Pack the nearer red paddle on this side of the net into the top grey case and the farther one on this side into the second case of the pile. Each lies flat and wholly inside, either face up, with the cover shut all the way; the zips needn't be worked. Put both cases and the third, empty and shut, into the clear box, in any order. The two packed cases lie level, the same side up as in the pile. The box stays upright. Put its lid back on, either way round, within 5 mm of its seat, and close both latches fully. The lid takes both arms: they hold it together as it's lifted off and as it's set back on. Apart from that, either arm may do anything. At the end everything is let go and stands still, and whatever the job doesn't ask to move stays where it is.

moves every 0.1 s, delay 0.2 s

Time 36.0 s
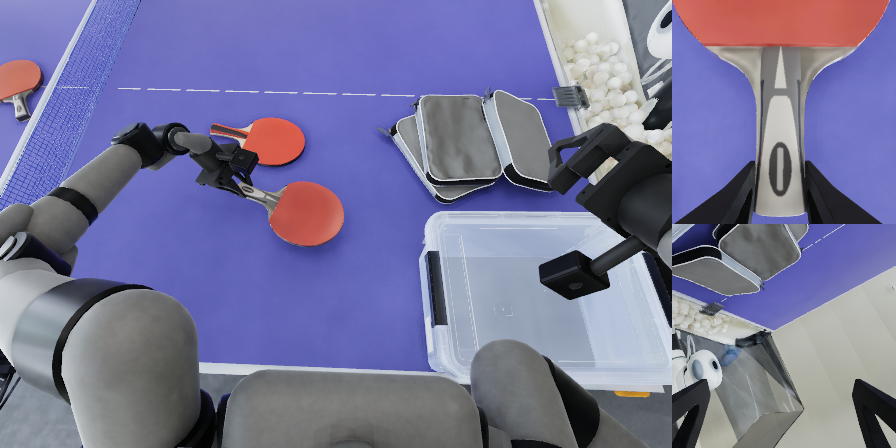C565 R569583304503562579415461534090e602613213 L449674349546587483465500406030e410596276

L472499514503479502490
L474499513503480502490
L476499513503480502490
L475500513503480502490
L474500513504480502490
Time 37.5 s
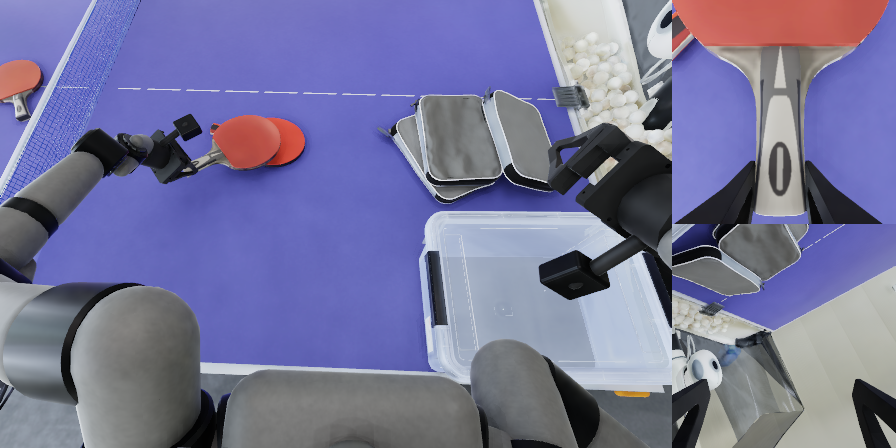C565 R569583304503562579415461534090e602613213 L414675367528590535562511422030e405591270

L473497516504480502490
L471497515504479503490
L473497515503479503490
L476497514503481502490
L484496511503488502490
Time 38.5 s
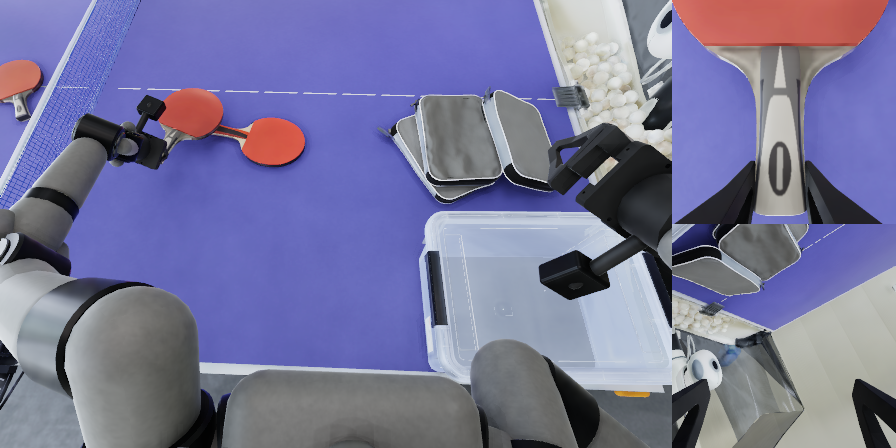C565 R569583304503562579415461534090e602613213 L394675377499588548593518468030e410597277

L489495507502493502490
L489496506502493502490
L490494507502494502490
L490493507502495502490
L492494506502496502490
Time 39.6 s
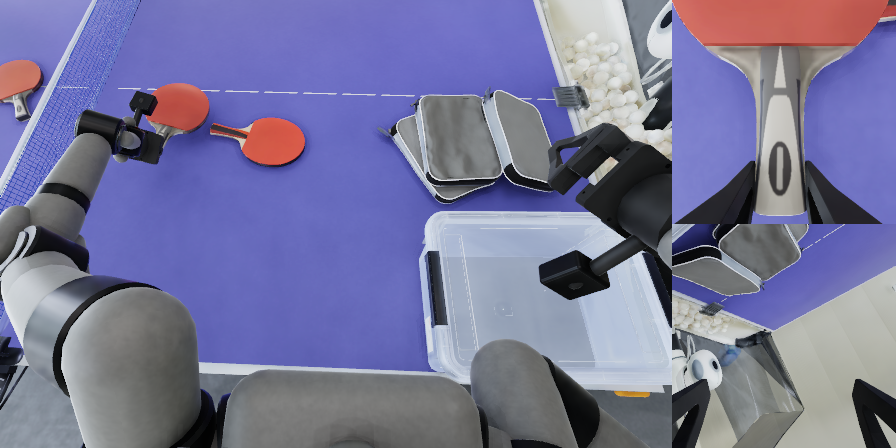C565 R569583304503562579415461534090e602613213 L390675379492587549596519482030e413599280

L497496502
L498499501
hold
hold
hold
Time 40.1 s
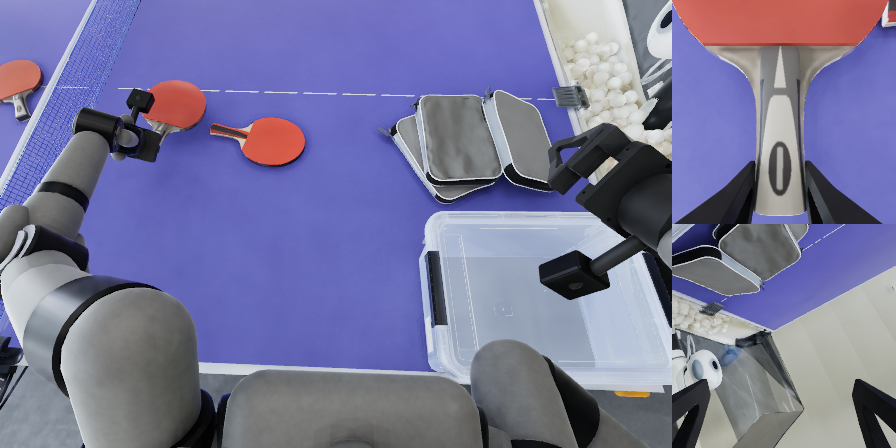C565 R569583304503562579415461534090e602613213 L389674380490586549596521483030e414600280

hold
L500514500
L500530500
L503528499
L514525499498502498490
L518519503499503498490
L530508511500505498490
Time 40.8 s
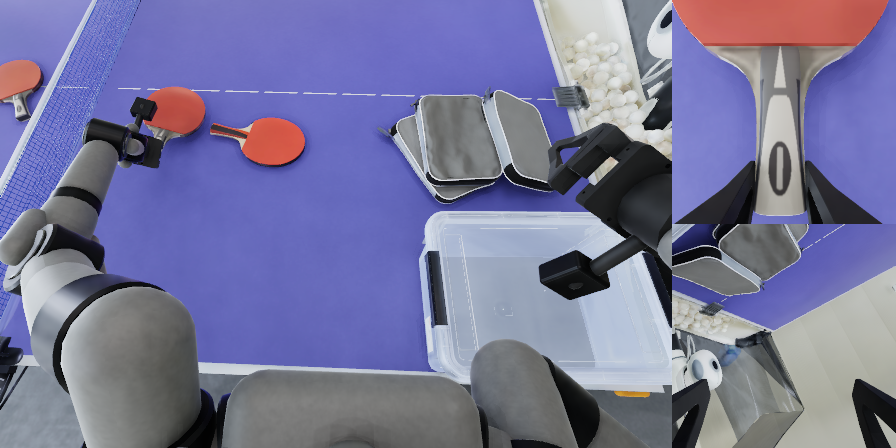C565 R569583304503562579415461534090e602613213 L388681380488586549596523484030e416603282

L538502512499506498490
L531499509499506499490
L534499509499506499490
L538501507498507499490
L535502505498506498490
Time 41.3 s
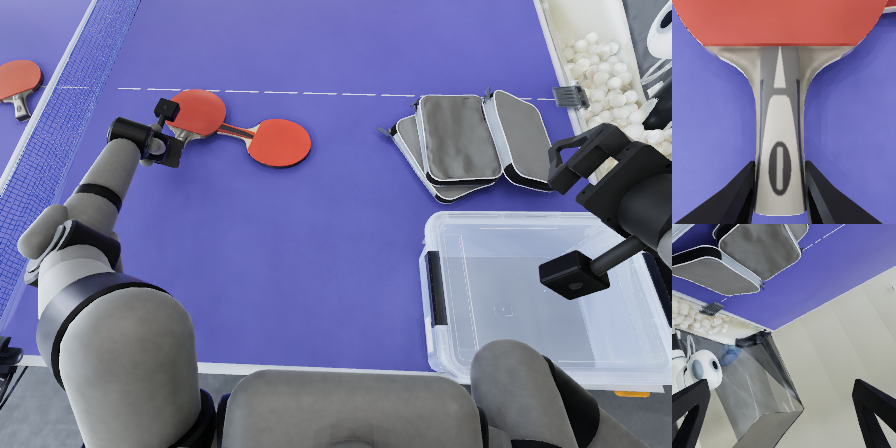C565 R569583304503562579415461534090e602613213 L399683383492587549595521478030e419605284

L538503498498511497490
L536504488497514497490
L528506478497518495490
L513507471497520495490
L500509467496520497490
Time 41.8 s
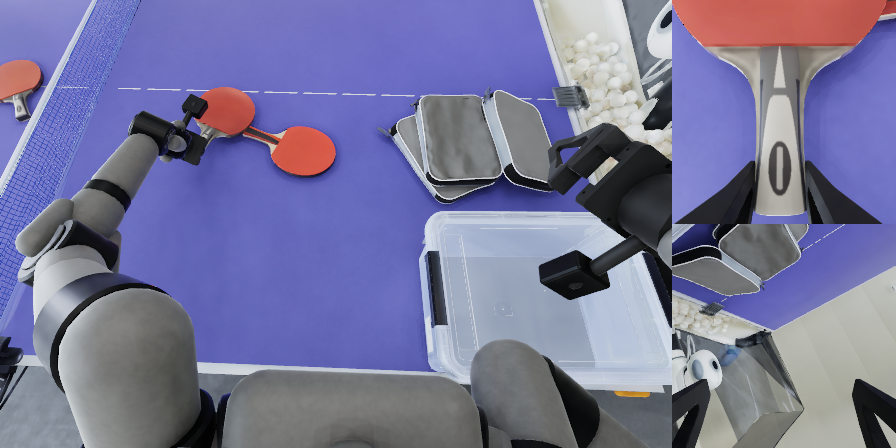C565 R569583304503562579415461534090e602613213 L415681384501587549590520462030e418603283

L497509468496520498490
L499508472496521498490
L501508474496520498490
L502506481496514499490
L504506487497508499490
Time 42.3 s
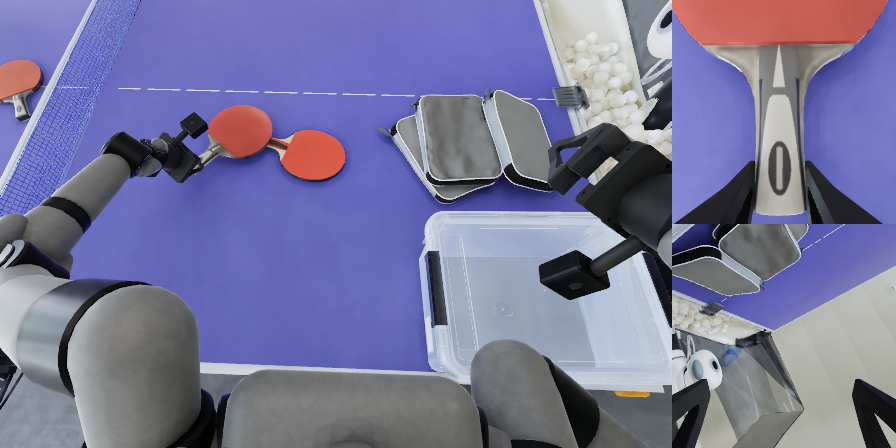C565 R569583304503562579415461534090e602613213 L414682372521589541570515431030e408597274

L506489489498505499490
L508472488498504498490
L511468480498506497490
L512472475499508498490
L516491463497509498490
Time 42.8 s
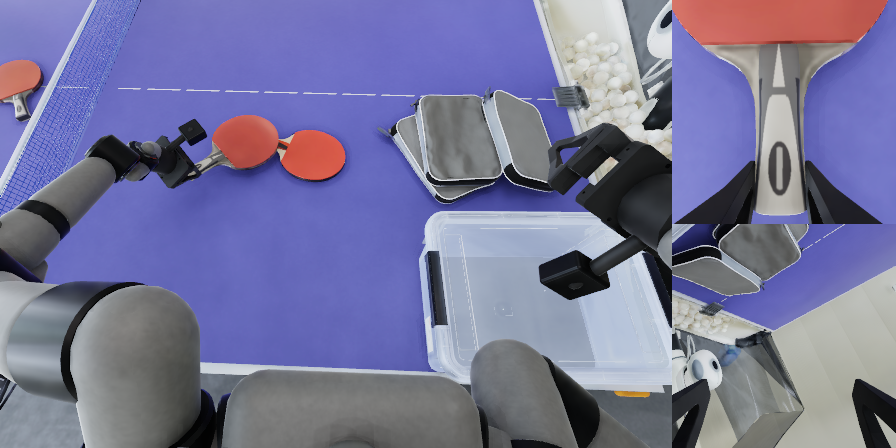C565 R569583304503562579415461534090e602613213 L416677367525589537564514424030e405592270

L519503459496510497490
L519507459496510497490
L511505474498506497490
L512505474498506497490
L517504469498508497490
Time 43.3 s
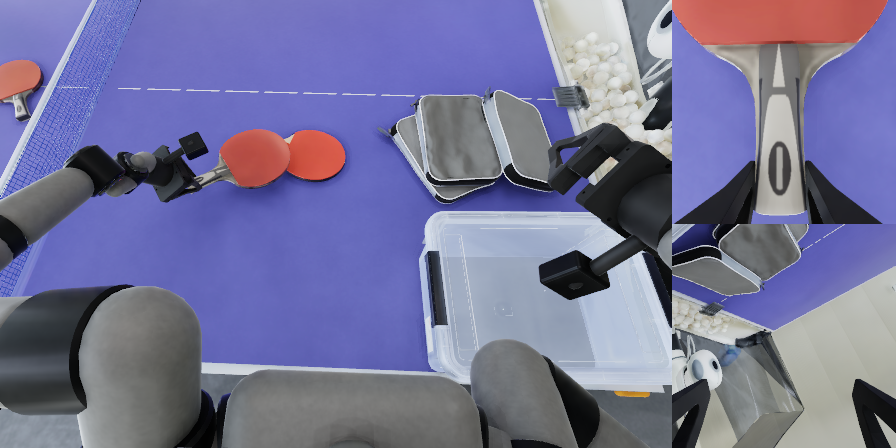C565 R569583304503562579415461534090e602613213 L422672352531590531552511415030e401581261

L521506461497510497490
L513506473498507498490
L510505474499507499490
L515505468499509498490
L521506459497511497490
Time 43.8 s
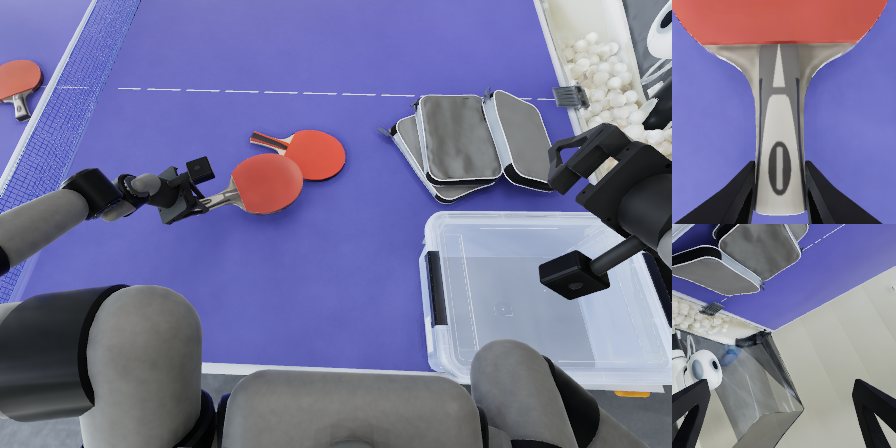C565 R569583304503562579415461534090e602613213 L428673340537589525541508409030e400576256

L513505472497507498490
L512505473498506499490
L516505467498509498490
L522506459497511497490
L513505471497507498490
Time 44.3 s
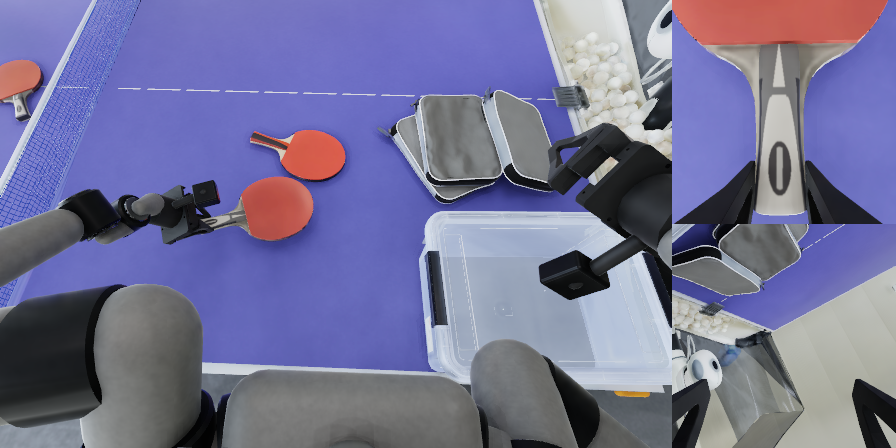C565 R569583304503562579415461534090e602613213 L433674327541589519528507404030e400572251

L513504471498506498490
L517505465498509497490
L522505458497510496490
L514504472497506498490
L514504472498506498490
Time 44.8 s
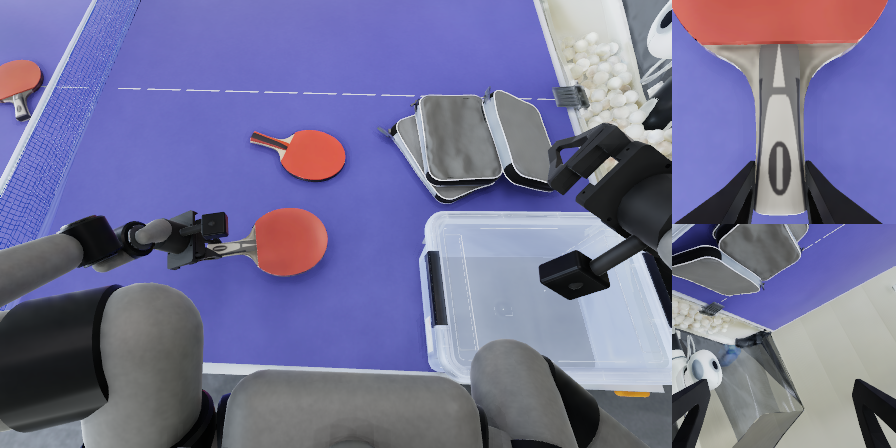C565 R569583304503562579415461534090e602613213 L440675312545588511514505401030e400568247

L517504466498509498490
L521505460497510497490
L515504471497507497490
L513503476498505497490
L512502477498505498490
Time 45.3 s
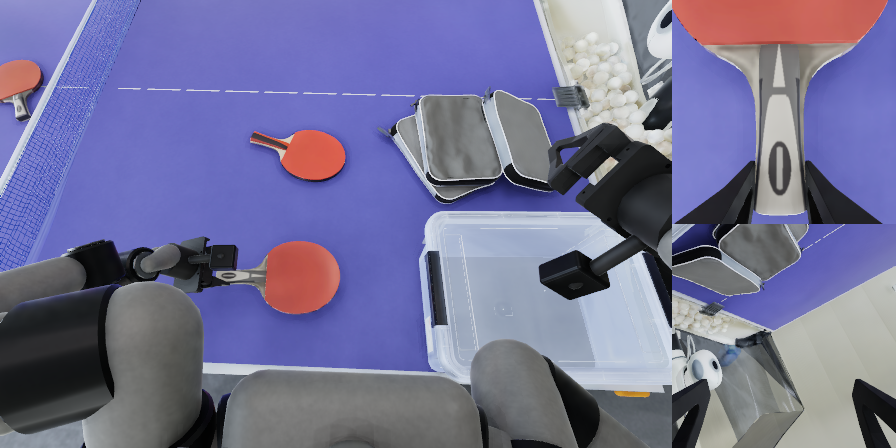C565 R569583304503562579415461534090e602613213 L445676299547588503500503400030e400565244

L514502476497505497490
L512502480498504497490
L510502481498503498490
L510502483498503498490
L509501486498503498490
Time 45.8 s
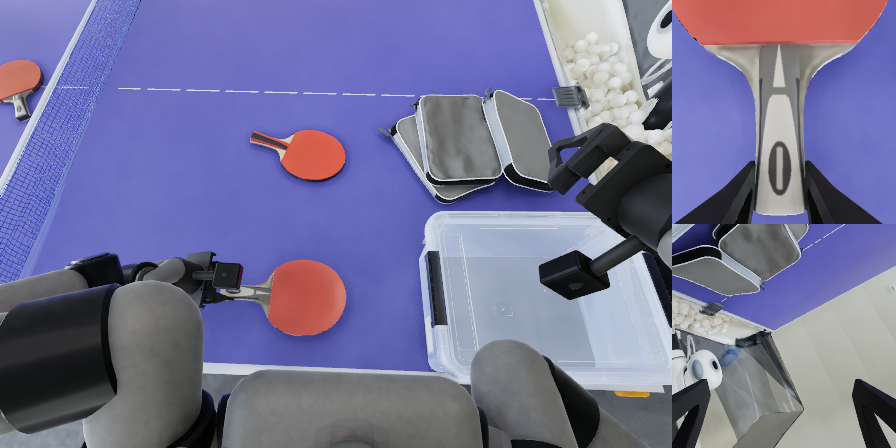C565 R569583304503562579415461534090e602613213 L449677291548588499492503400030e401564243

L509501486498502498490
L510501485497502498490
L510501485497502497490
L507501488498501498490
L506501489498501498490
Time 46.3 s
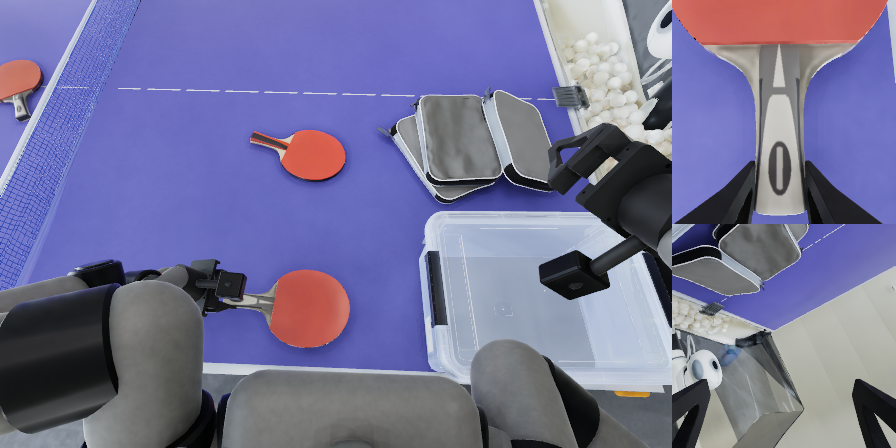C565 R569583304503562579415461534090e602613213 L450677288548587497489503401030e401564242

L506501491
L506501492
L506500492
L506500492
L504500495
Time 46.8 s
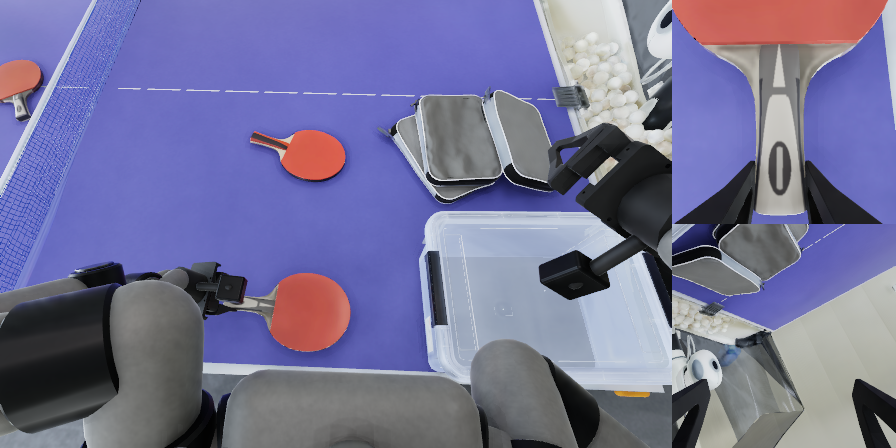C565 R569583304503562579415461534090e602613213 L451678287549587496488502401030e401564242

L502500497
L502500498
L501500498
hold
hold
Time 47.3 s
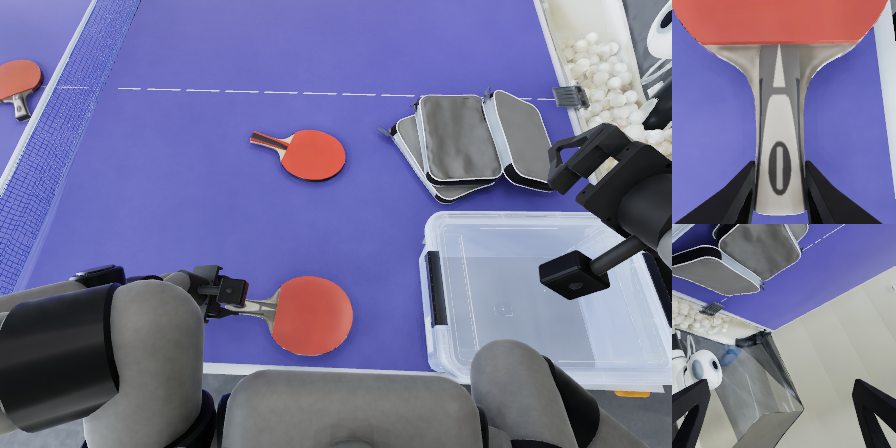C565 R569583304503562579415461534090e602613213 L452678286550587495488501401030e401564242

hold
L497499514
L492498529
L489497540
L492497529
L495497527500498500490
L492498533500497500490
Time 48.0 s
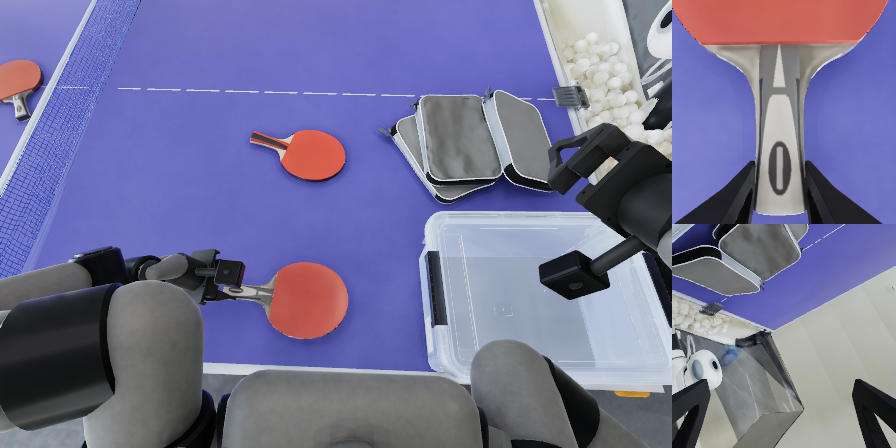C565 R569583304503562579415461534090e602613213 L449677296550587495488501401030e400567245

L488497543502496501490
L491498527501497501490
L493499525500493501490
L490499533500490501490
L488498541502489502490
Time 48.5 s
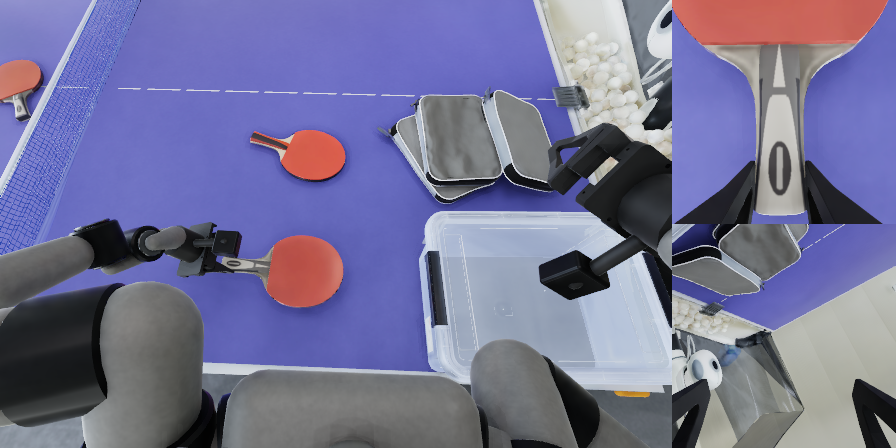C565 R569583304503562579415461534090e602613213 L447677307551586497492501400030e399571249

L488498540502487502490
L490499539502485501490
L489498540503486501490
L489497541504486502490
L489497542503485502490
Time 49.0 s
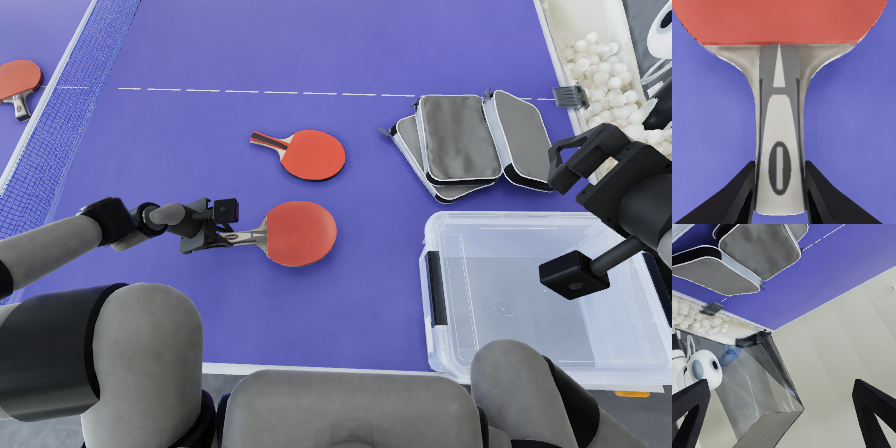C565 R569583304503562579415461534090e602613213 L443677323549587508512502401030e400576254

L490496540503486501490
L489496541504486501490
L488497541503485501490
L489497540503485501490
L490496540503486501490
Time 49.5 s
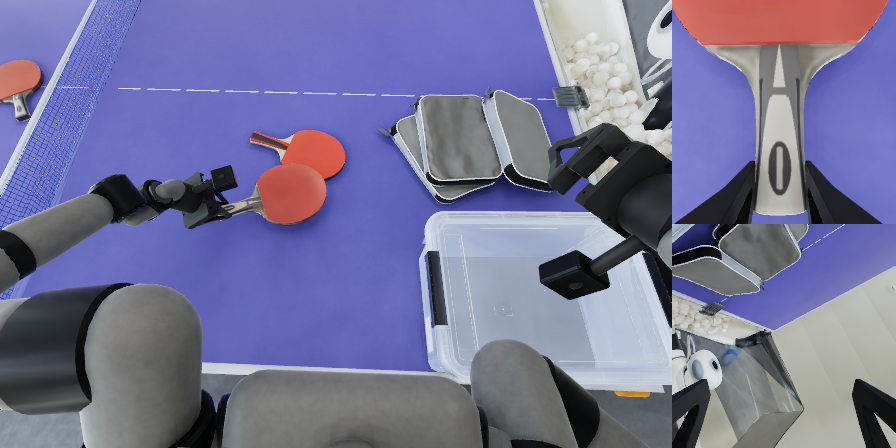C565 R569583304503562579415461534090e602613213 L439677341543587522535506406030e401582260

L490496541503485501490
L490495540503486501490
L491494540503486501490
L490495540503485501490
L490494539504485501490
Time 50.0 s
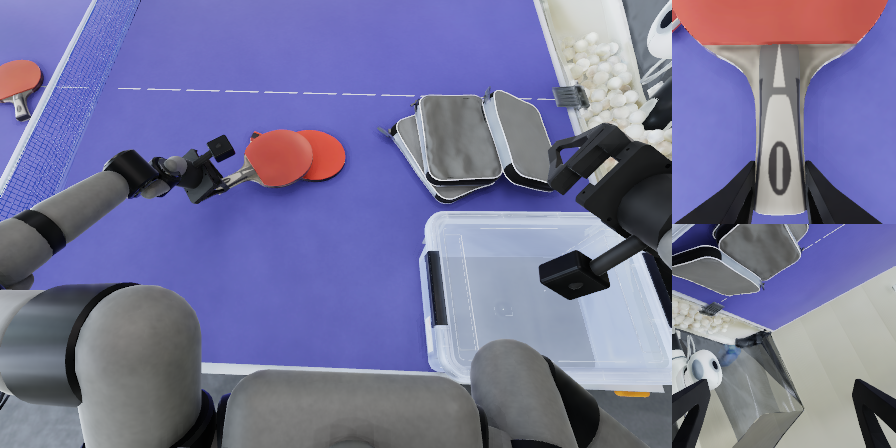C565 R569583304503562579415461534090e602613213 L435678358535587534555510417030e404589267

L491494539503486501490
L491495540503485501490
L491494539503486501490
L493494537503487501490
L492495534503488501490
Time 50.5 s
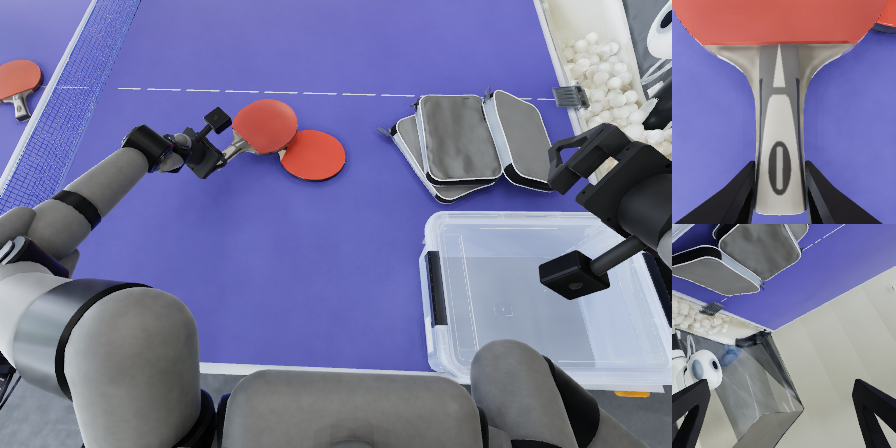C565 R569583304503562579415461534090e602613213 L430678376524586544573514433030e410597276

L492494530503489501490
L494494524502491501490
L495494517501494501490
L495494515501495501490
L494494514501495501490
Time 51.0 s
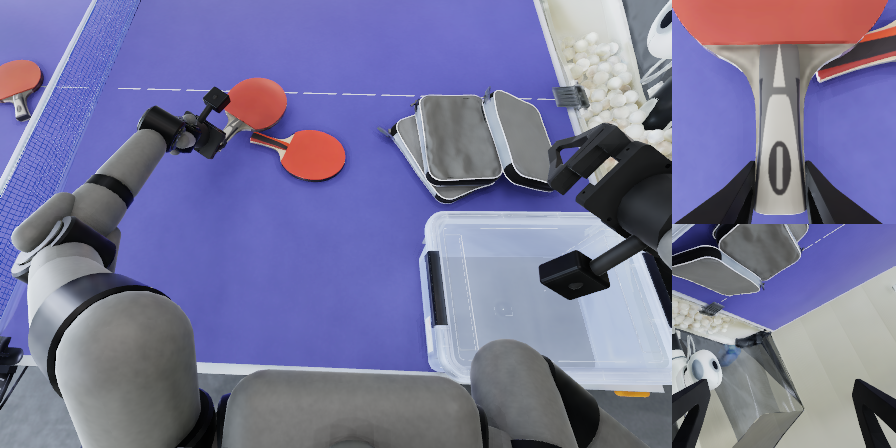C565 R569583304503562579415461534090e602613213 L428678389515585550583516447030e420602285

L494494512501495501490
L496494511501495501490
L495495511501495501490
L494495511501496501490
L494494511501496501490
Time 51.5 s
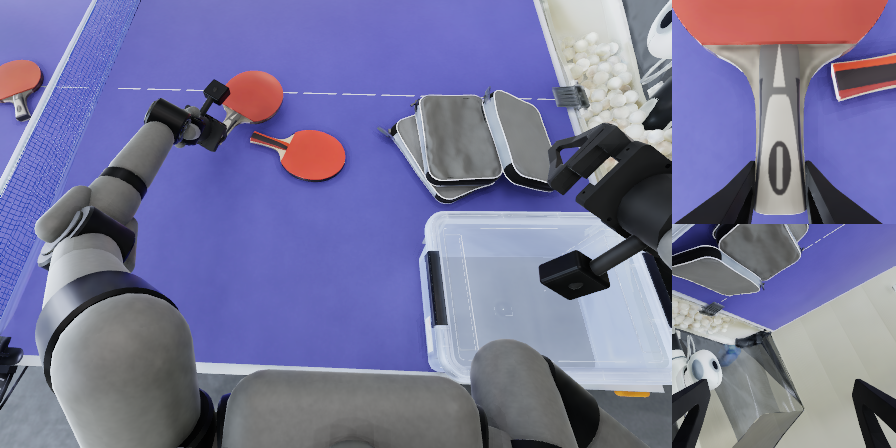C565 R569583304503562579415461534090e602613213 L427678393512585551586517452030e424603288

L497494507501497500490
L499493505
L498495503
L498495503
L498495503
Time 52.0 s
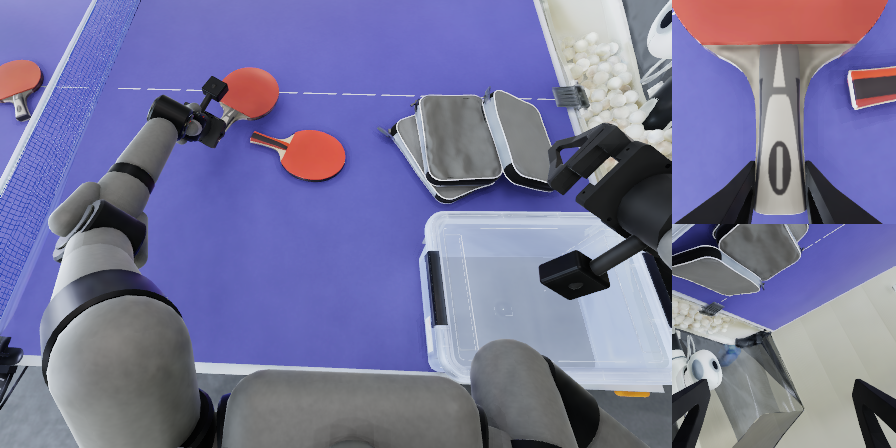C565 R569583304503562579415461534090e602613213 L426678395509585552588518455030e427603290

L497495502
L498496502
L498498501
hold
hold
hold
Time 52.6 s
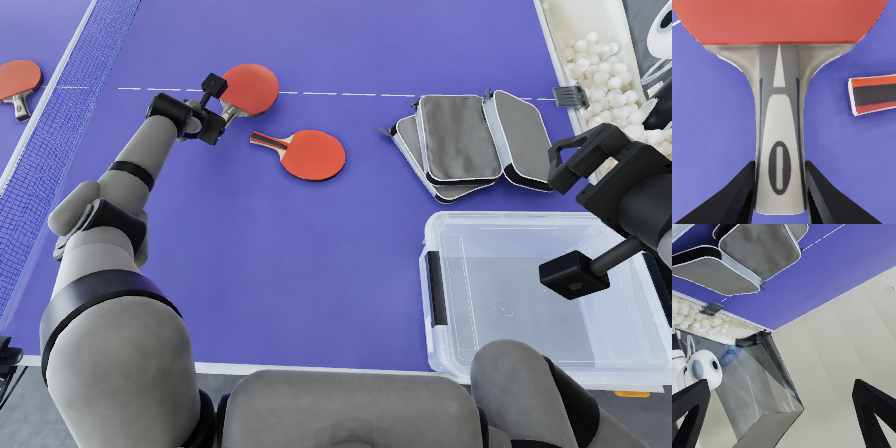C565 R569583304503562579415461534090e602613213 L426676396509584553588518456030e427603291

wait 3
L500515500
L500530500
L503527499
L508523492498505498490
L506517491499508499490
L503507485499514500490
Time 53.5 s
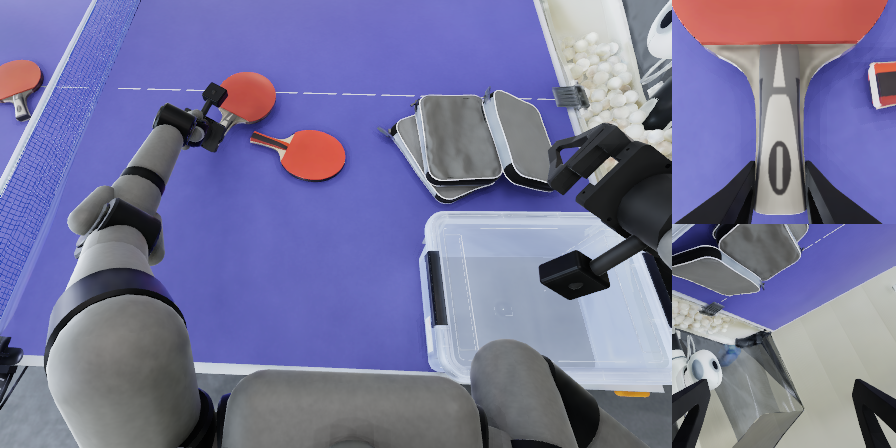C565 R569583304503562579415461534090e602613213 L424684396508585552588519457030e430605292

L500504475498519501490
L499501469500520501490
L501501467502519502490
L505500470504518504490
L505500475506517506490
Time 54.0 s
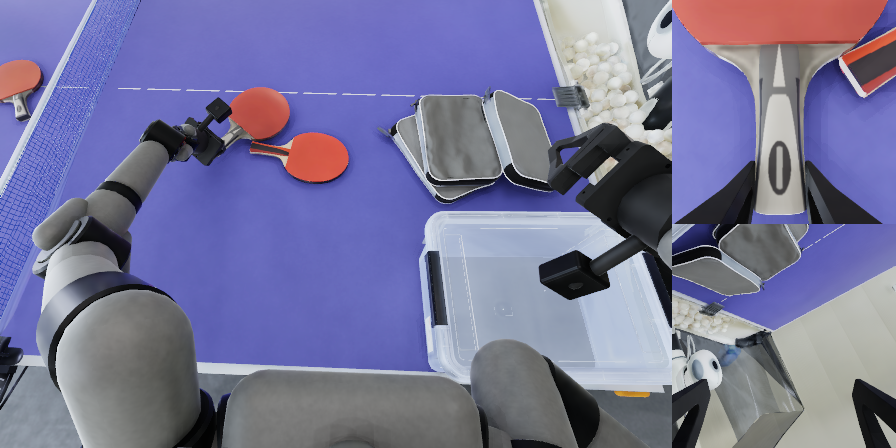C565 R569583304503562579415461534090e602613213 L426684387521584550571522433030e420604284

L503502482505513505490
L500502488503509504490
L501503492501505502490
L503504494
L504487493
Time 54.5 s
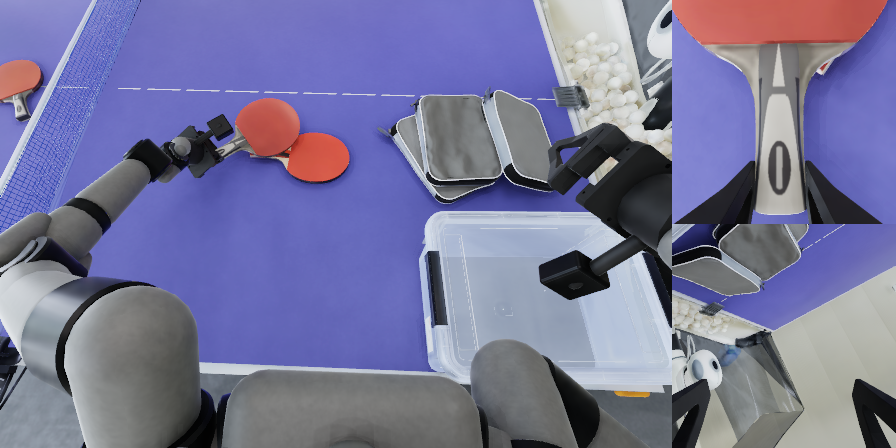C565 R569583304503562579415461534090e602613213 L427682381525582552555532423030e412600277

L504470491499502500490
L505467483498504499490
L505470477498506499490
L508489464496507499490
L511503458494508498490
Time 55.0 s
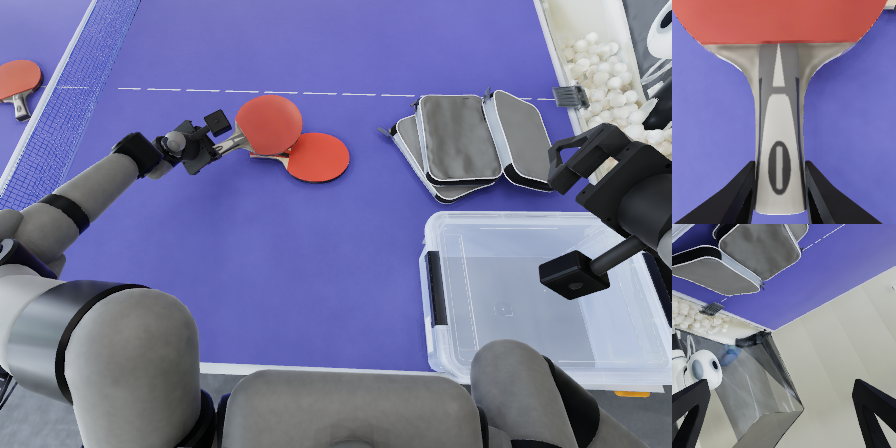C565 R569583304503562579415461534090e602613213 L429672376527582550551532420030e408593273

L511507460495508498490
L512506461495508497490
L513505461496508497490
L513505460495508497490
L513506459495508498490
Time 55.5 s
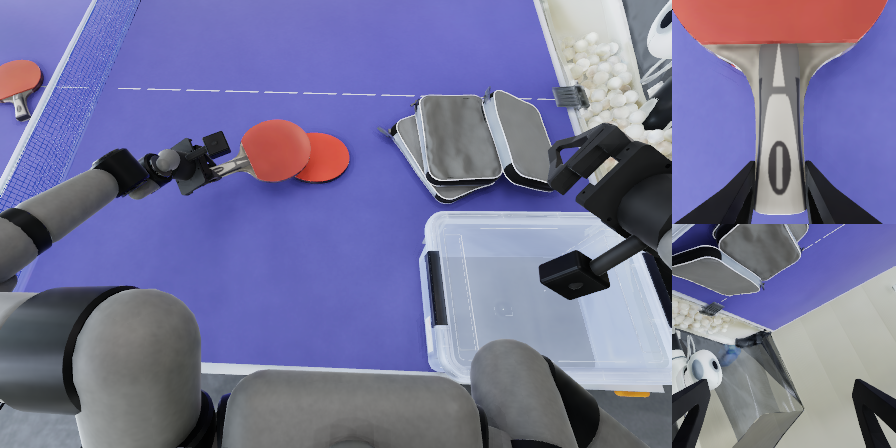C565 R569583304503562579415461534090e602613213 L433671357534585540539526412030e402583263

L513506459495508498490
L513505459495509498490
L512504460496509498490
L512504460496508498490
L513504459495508498490
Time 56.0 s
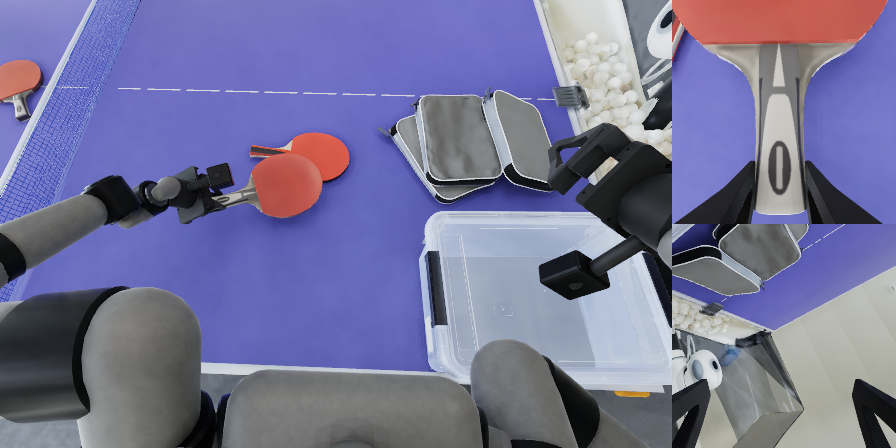C565 R569583304503562579415461534090e602613213 L437673341540587530529520406030e400577257

L513504459495509498490
L513504459496509498490
L513504460496508498490
L513504459495508498490
L514504459495509498490
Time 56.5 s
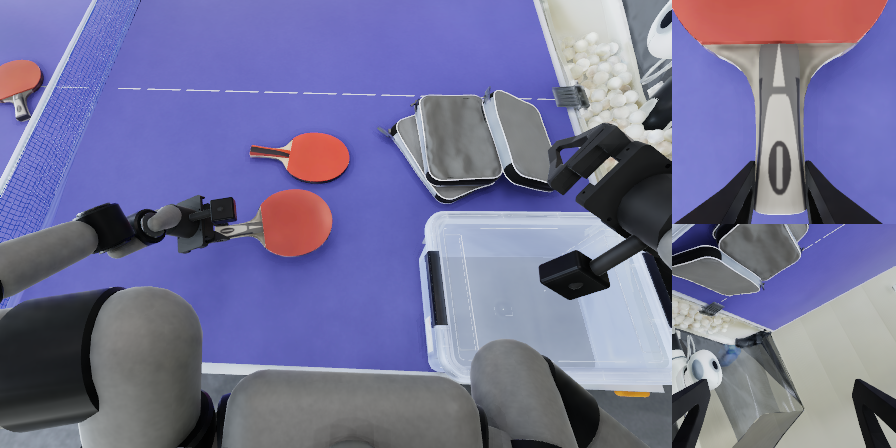C565 R569583304503562579415461534090e602613213 L442675323544587520516514402030e400572251

L514504458495509497490
L514504457495508497490
L513504457495508498490
L513505459494508498490
L511503471495505498490
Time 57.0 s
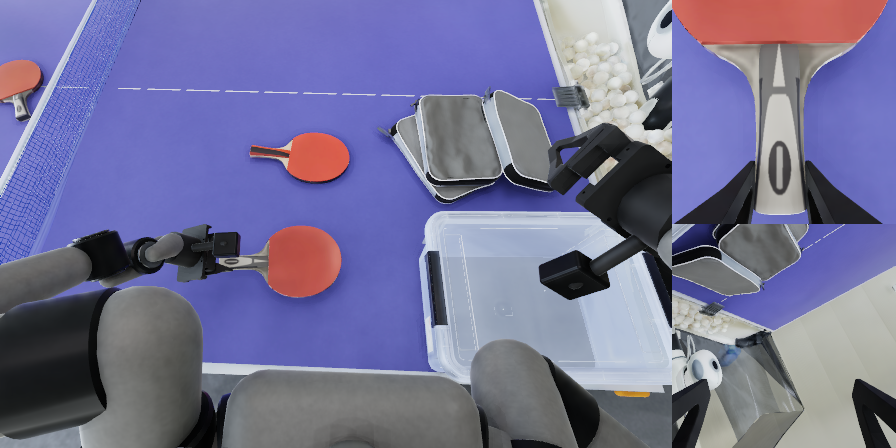C565 R569583304503562579415461534090e602613213 L447676304547588508501508400030e400567246

L510502476496504498490
L510502476497504497490
L510502475497504497490
L509502478497503498490
L509501482497503498490
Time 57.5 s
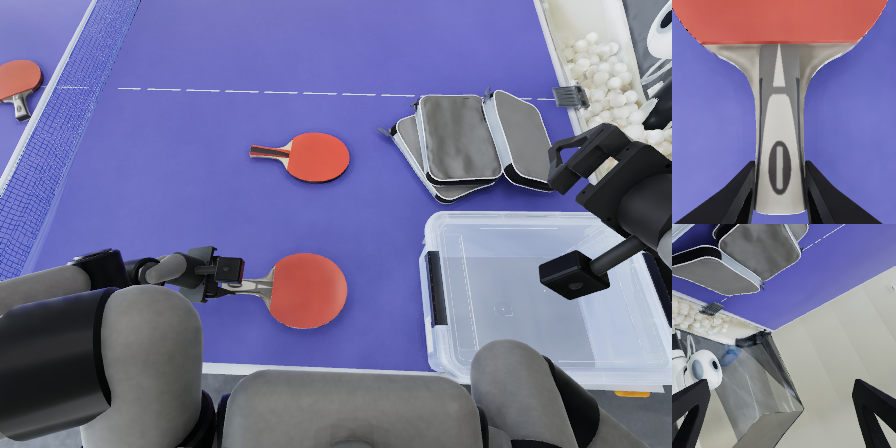C565 R569583304503562579415461534090e602613213 L449677295548588501494505400030e401565243

L508501484497503498490
L507501485497502498490
L508501483497502498490
L508501483497503497490
L508501484497502497490
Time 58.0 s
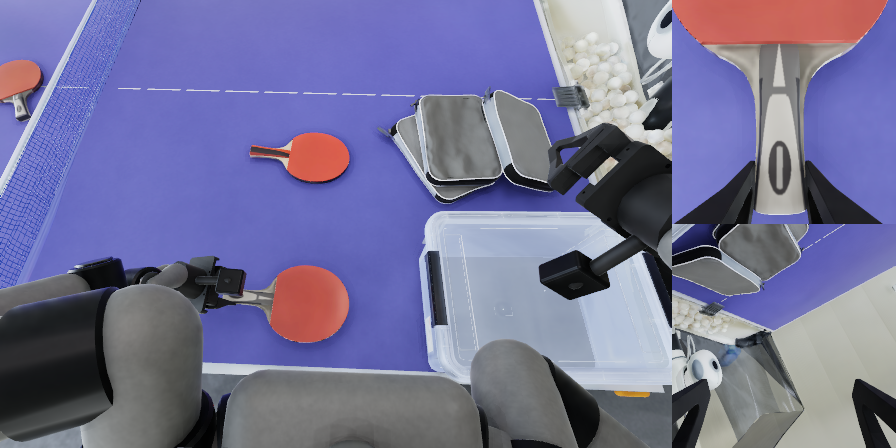C565 R569583304503562579415461534090e602613213 L450677290548588498490503401030e401564242

L506501488497501498490
L505501490
L505501492
L505501492
L505501492
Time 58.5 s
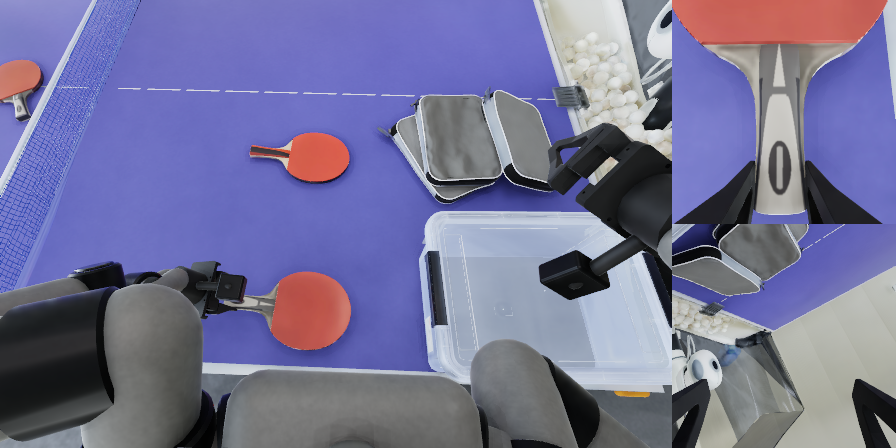C565 R569583304503562579415461534090e602613213 L451677288549587497489503401030e401564242

L505501493
L502500496
L501500498
hold
hold
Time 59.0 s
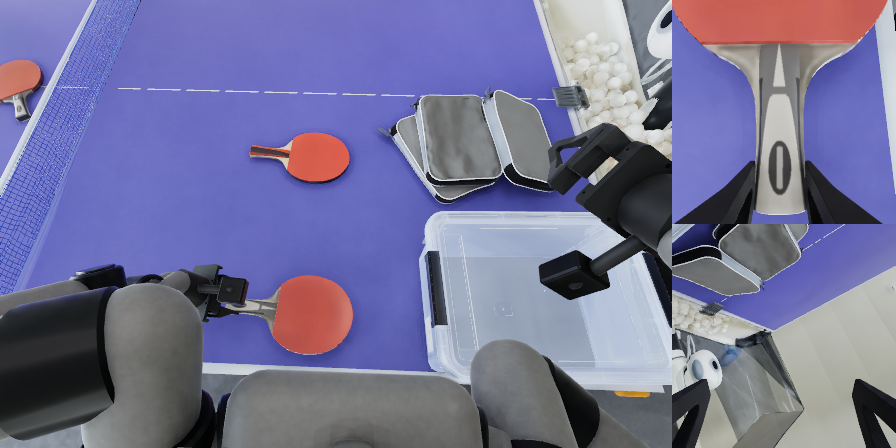C565 R569583304503562579415461534090e602613213 L451678286550587495488501401030e401564242

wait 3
L498497515
L496494529
L493493541
L494495531
L495496529501498501490
L493496535501497501490
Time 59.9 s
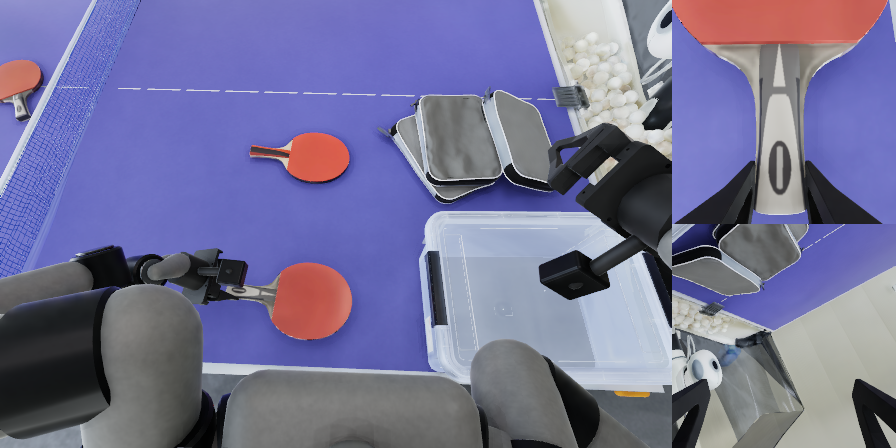C565 R569583304503562579415461534090e602613213 L451676294550586493487500401030e400566245

L490494545503496502490
L493496531502497501490
L496497529502495501490
L493498535502492501490
L491497545504491501490
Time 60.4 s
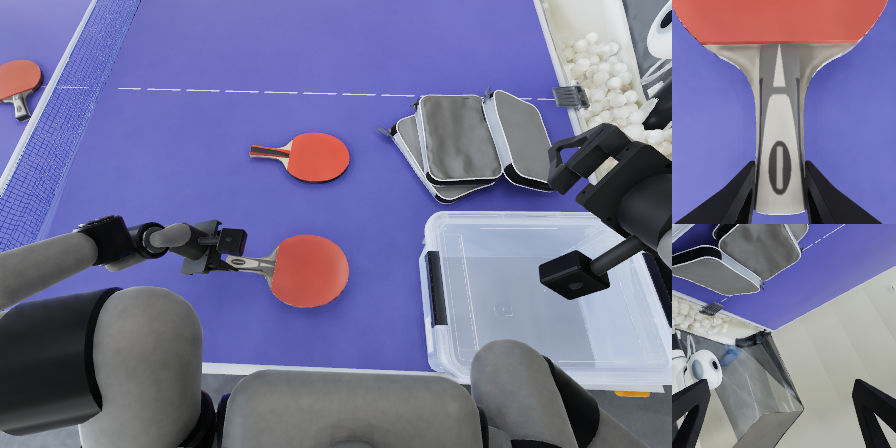C565 R569583304503562579415461534090e602613213 L450675307550586496490501400030e400570249

L494497532503494501490
L495499530502493501490
L493499536503490501490
L491497545505489502490
L495498531504492501490
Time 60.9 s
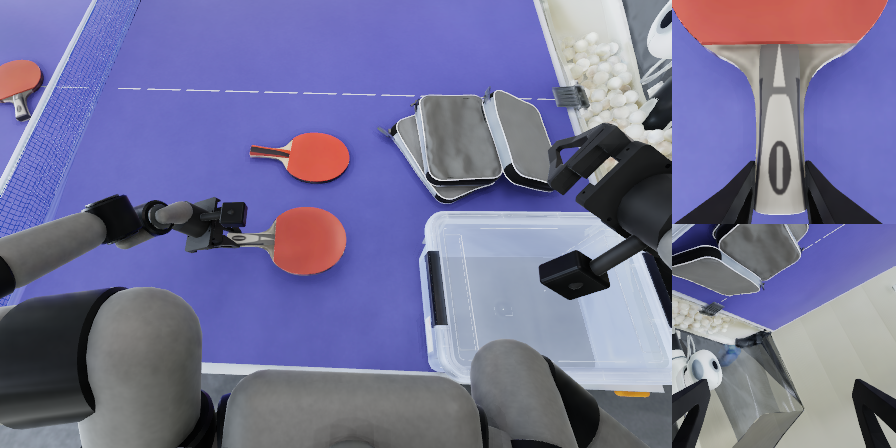C565 R569583304503562579415461534090e602613213 L448675322549587504501504400030e400575254

L496498532504492501490
L492498538504490501490
L490497546505488502490
L495497533504491501490
L496498531504492500490
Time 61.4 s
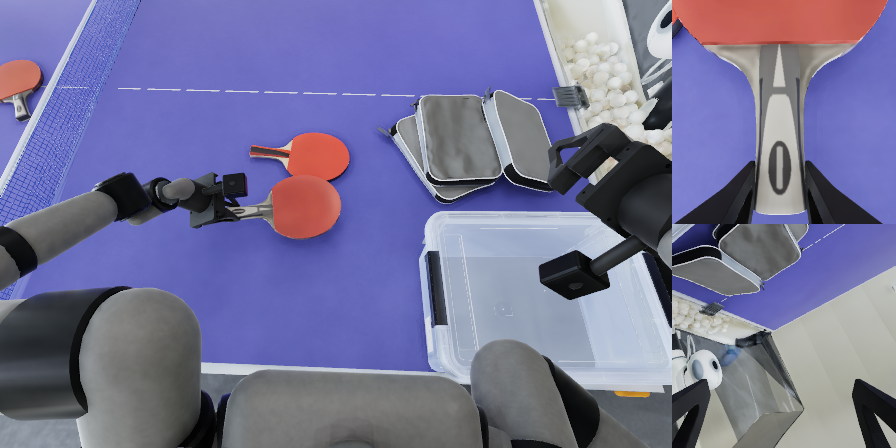C565 R569583304503562579415461534090e602613213 L446675338546587515514509402030e401580260

L493497538504490501490
L490497546505488502490
L495496533504492501490
L496496532504492500490
L492497537504489501490
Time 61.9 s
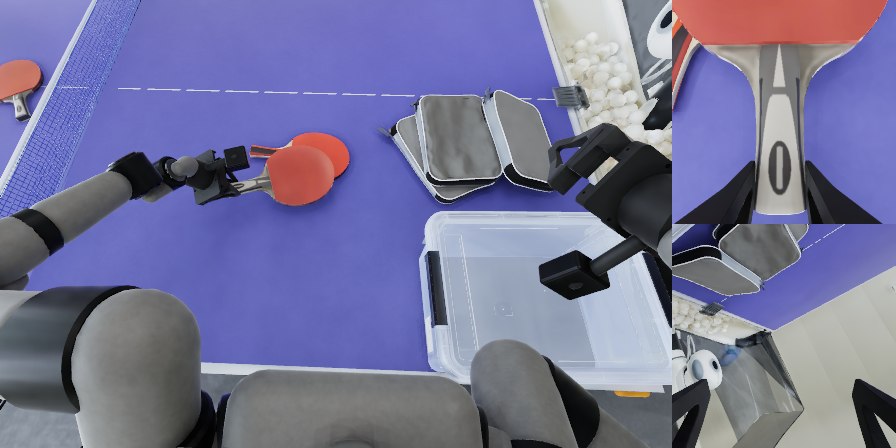C565 R569583304503562579415461534090e602613213 L444675353542587525527515405030e404586266

L490495545505488501490
L496495532504492500490
L496496532504492501490
L492497537504490502490
L490495545506488502490
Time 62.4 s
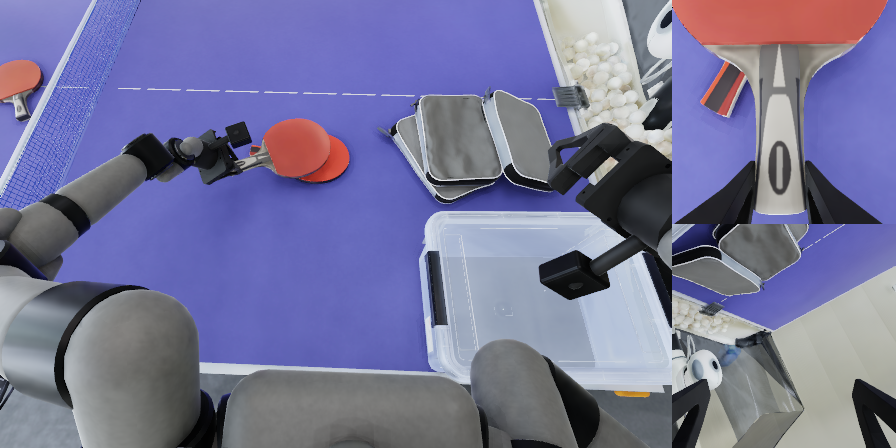C565 R569583304503562579415461534090e602613213 L443675368538586534539518410030e408593273

L494495532505492501490
L495495531504493501490
L492495533504491502490
L492493533504491502490
L496493528504493501490
